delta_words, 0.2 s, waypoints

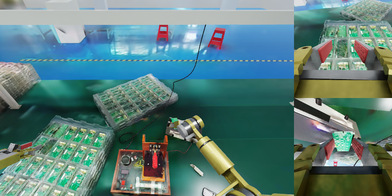R 211 798 588, -7 82 56, -100 -2 -10, 45. L -605 705 381, 18 63 76, 97 0 -24, 55. Base. Camera 941, 0 68 74, 100 0 0

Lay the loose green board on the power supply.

R right 1 down 6 away 17 cw 1 tipright 1 close 6 L right 0 open 1 B500500500
